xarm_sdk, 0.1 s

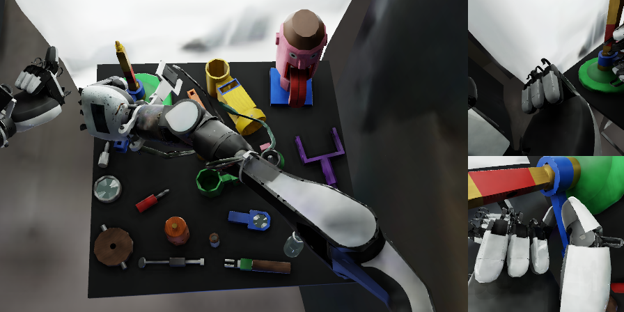R 575 175 56, 17 0 -99, -13 -99 -2, 10, tips 43 84 58, 44 49 63, 24 70 -1, 38 69 -17, 50 68 -32. L 660 358 131, 96 21 21, 29 -71 -63, 97, tips 19 -127 78, 16 -4 80, 20 -72 15, 37 -71 4, 53 -69 -8. Camera 150 -3 854, 37 -2 -93, -3 -100 0
right.set_servo_cartesian([574.6, 175.1, 55.6, -178.7, -9.5, -7.9])
right.set_gripper_position(89)
right.move_thumb(42.8, 83.7, 58.1)
right.move_index(43.8, 49.3, 63.4)
right.move_middle(23.7, 69.5, -0.9)
right.move_ring(38.0, 69.5, -16.5)
right.move_little(49.8, 67.9, -32.0)
left.set_servo_cartesian([659.8, 358.4, 131.4, -71.6, -48.0, -91.7])
left.set_gripper_position(850)
left.move_thumb(18.8, -127.2, 77.9)
left.move_index(16.2, -4.0, 79.8)
left.move_middle(20.2, -72.3, 15.2)
left.move_ring(37.0, -70.7, 3.6)
left.move_little(53.2, -68.6, -7.9)

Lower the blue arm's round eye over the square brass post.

right.set_servo_cartesian([571.7, 173.9, 54.6, -178.5, -8.4, -7.4])
right.set_gripper_position(0)
left.set_servo_cartesian([659.8, 358.4, 131.5, -71.5, -47.9, -91.8])
